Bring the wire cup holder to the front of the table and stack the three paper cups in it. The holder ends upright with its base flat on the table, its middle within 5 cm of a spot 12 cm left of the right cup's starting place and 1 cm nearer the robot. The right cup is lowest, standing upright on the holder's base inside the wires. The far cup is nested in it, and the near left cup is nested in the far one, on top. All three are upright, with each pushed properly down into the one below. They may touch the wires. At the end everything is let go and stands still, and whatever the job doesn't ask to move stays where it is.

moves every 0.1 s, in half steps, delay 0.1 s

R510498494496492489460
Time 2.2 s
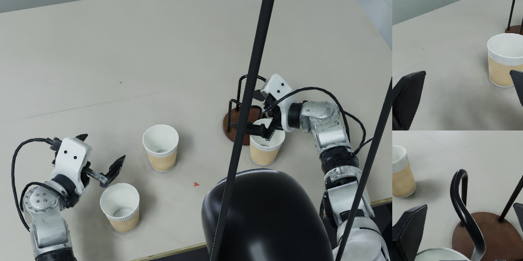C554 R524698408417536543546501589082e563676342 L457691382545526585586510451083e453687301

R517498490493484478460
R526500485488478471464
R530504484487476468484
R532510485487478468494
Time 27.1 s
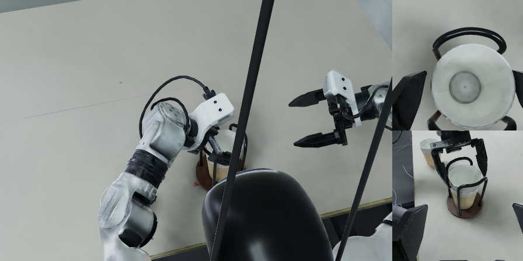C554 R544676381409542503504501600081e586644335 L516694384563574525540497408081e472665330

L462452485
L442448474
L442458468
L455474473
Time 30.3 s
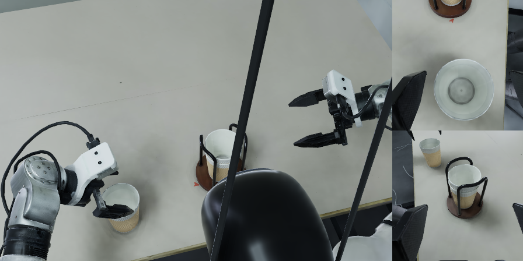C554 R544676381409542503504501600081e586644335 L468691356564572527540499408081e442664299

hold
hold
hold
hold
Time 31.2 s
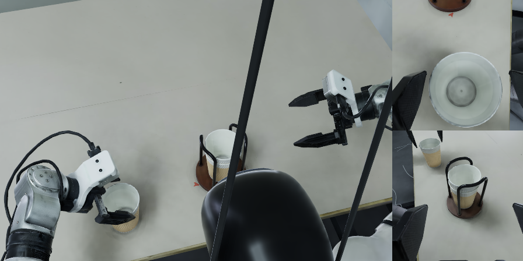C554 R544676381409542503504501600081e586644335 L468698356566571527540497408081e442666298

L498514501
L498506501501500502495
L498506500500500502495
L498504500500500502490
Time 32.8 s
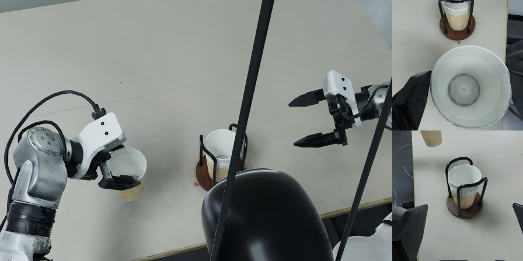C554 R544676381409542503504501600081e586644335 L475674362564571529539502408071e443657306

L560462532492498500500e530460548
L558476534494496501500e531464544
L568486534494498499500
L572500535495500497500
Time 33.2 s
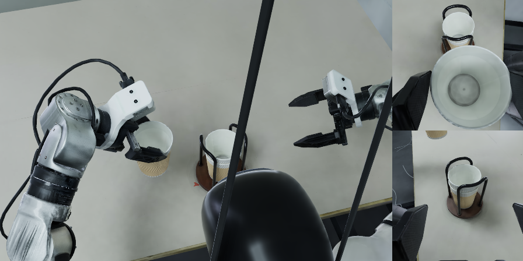C554 R544676381409542503504501600081e586644335 L486665368564572528539501408071e449650315

L569500539
L571496541
L571496541
L563498539
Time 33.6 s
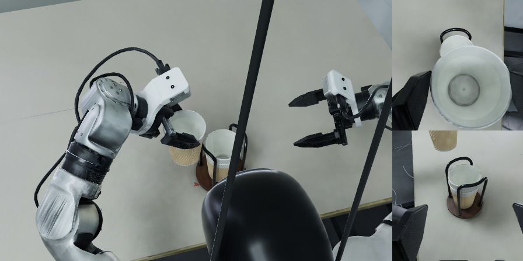C554 R544676381409542503504501600081e586644335 L500666374566571525538498407071e457649323

L538498529
L531496526500498502500
L529496523
L532496522
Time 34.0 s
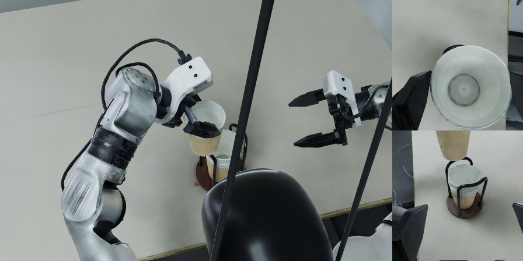C554 R544676381409542503504501600081e586644335 L507666379566571526539497408071e464648328

L525496516
L521494515
L518494512
L514494511
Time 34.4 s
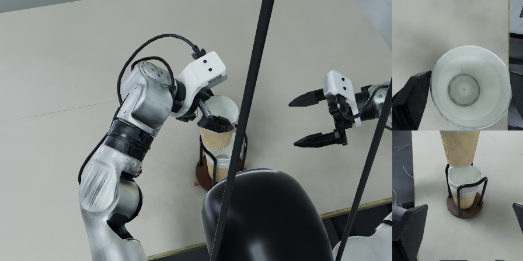C554 R544676381409542503504501600081e586644335 L513666382566571525539497408071e470647330

L514494509
L517494508
L517494508
L511496507
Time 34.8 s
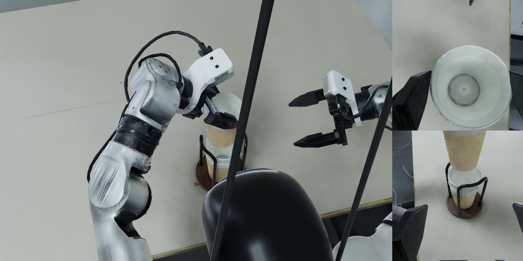C554 R544676381409542503504501600081e586644335 L515666383566571525539497408071e473646331

L505496503
L501494502
L502494500
L502494500
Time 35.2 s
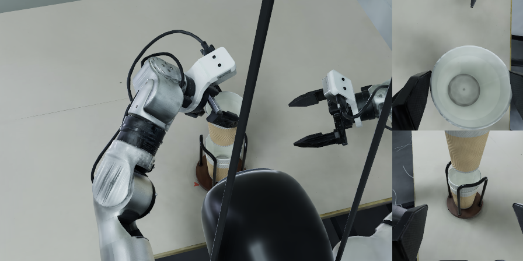C554 R544676381409542503504501600081e586644335 L516666384566571526540497408071e474646332

L502494499
L502496499
hold
hold
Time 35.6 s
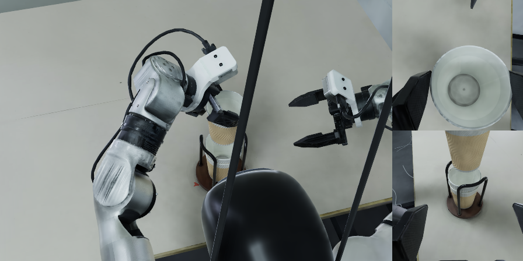C554 R544676381409542503504501600081e586644335 L516666384565571526539498408071e474645331

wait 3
L500530500
L500560502496498499500
L500558502
L504554501
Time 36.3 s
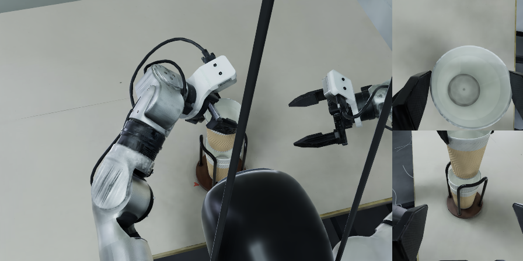C554 R544676381409542503504501600081e586644335 L515671384564573526540498408071e473648332

L506562499
L504576499
L504560501
L504546501
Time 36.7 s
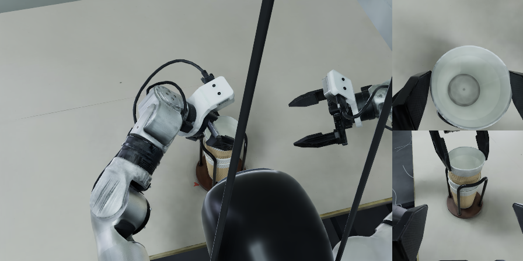C554 R544676381409542503504501600081e586644335 L515685384564573525540496408071e471657331

L504532501
L504526499
L504516501
L502512500
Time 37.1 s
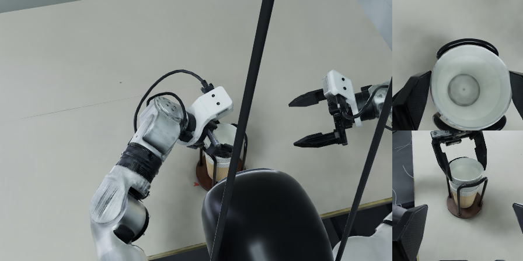C554 R544676381409542503504501600081e586644335 L516690384565572525539497408071e471661331

L500508500498498500514
L499506498498498500512
L500504498498498500508
hold
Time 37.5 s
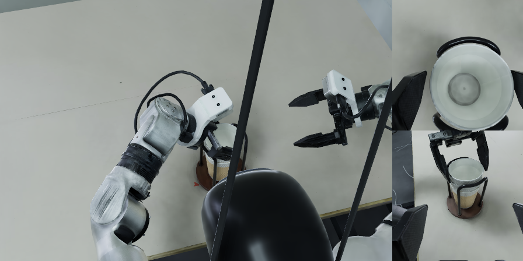C554 R544676381409542503504501600081e586644335 L516690384565572526540497408081e470661331

L479474491
L459448482
L443442472
L447452465502502492500
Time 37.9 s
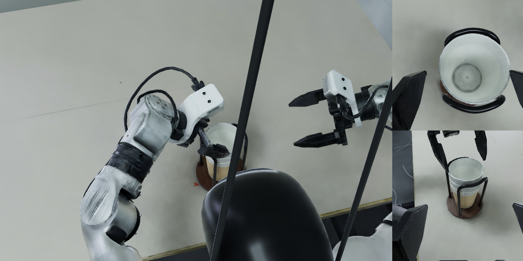C554 R544676381409542503504501600081e586644335 L510686383563573527542498409081e466659329

L448464465502504492500
L472476477502504492500
L478484480501504494500
L478488480501502494500
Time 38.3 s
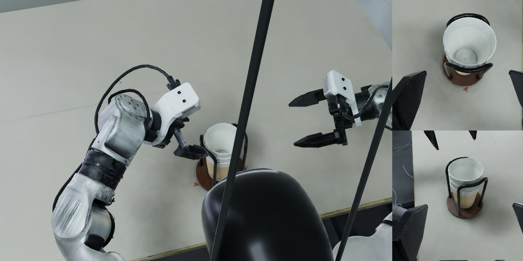C554 R544676381409542503504501600081e586644335 L501681379564572528541499409081e458657325

L469488483501500494500
L477490484502502492500
L482490488502502492500
L486492489501502494500
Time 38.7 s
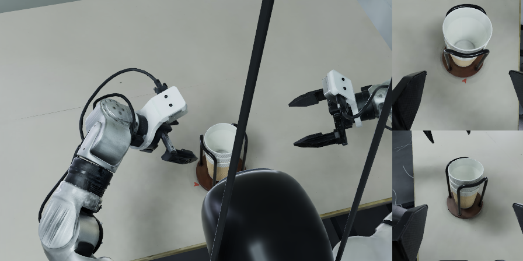C554 R544676381409542503504501600081e586644335 L496680376564571528541499409081e455657322

L488492491
L488492491
L488492491501500494500
L488492491501500494500
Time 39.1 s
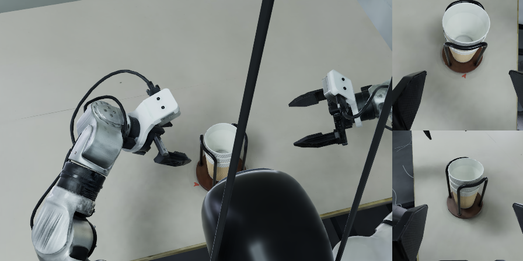C554 R544676381409542503504501600081e586644335 L493679375565571528541499409081e453657320

L493494494501500494500
L499494498
L500496498
L500496498
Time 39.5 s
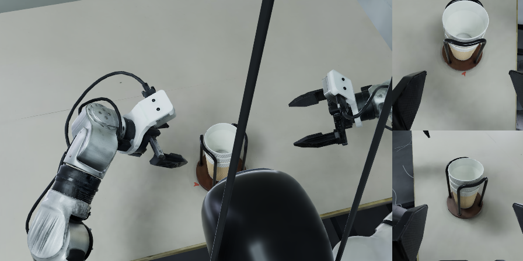C554 R544676381409542503504501600081e586644335 L492679374565570529541500409081e452657319

L500496498
L500496498
hold
hold
hold
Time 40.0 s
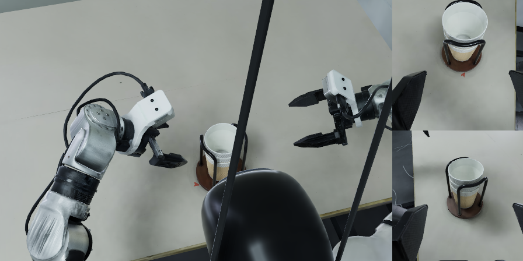C554 R544676381409542503504501600081e586644335 L492678374566569529541499409081e452658318

hold
hold
hold
hold
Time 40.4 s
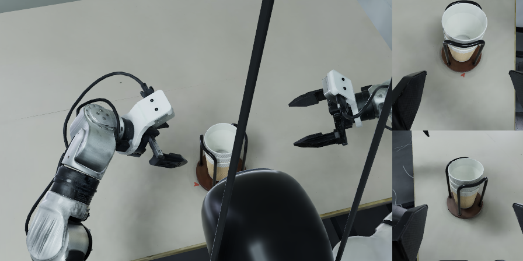C554 R544676381409542503504501600081e586644335 L492678373566569529541499409081e451658318

hold
hold
hold
hold
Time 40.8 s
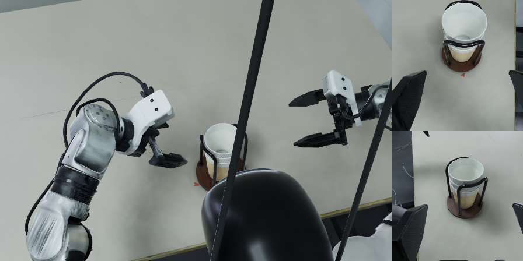C554 R544676381409542503504501600081e586644335 L492678373566569529541499409081e451658318

hold
hold
hold
hold
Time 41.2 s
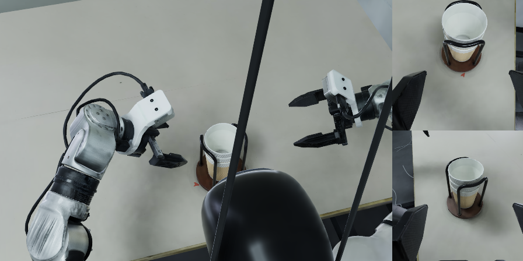C554 R544676381409542503504501600081e586644335 L492678373566569529541499409081e451658318

done
